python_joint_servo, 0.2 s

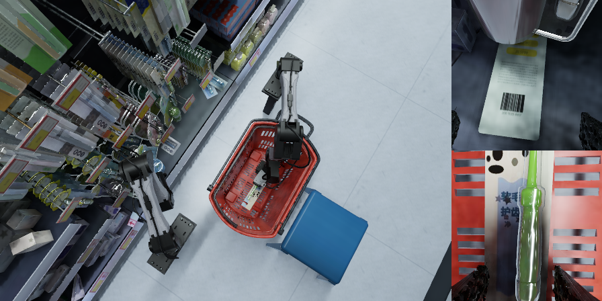R joints 120 179 81 27 5 29, -177 -51 76, -7 34 -94, 100 2 -7, 50. L joints -39 161 29 72 -43 -50, 263 334 239, 70 30 -65, 40 -92 1, 90. Camera -89 173 1488, 11 -16 -98, -84 -55 0
right.servo_j([2.090, 3.122, 1.420, 0.466, 0.095, 0.499])
right.gripper.move(0.050)
left.servo_j([-0.678, 2.813, 0.503, 1.261, -0.743, -0.876])
left.gripper.move(0.090)

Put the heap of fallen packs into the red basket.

right.servo_j([2.096, 3.129, 1.423, 0.497, 0.084, 0.500])
left.servo_j([-0.647, 2.845, 0.509, 1.297, -0.713, -0.833])
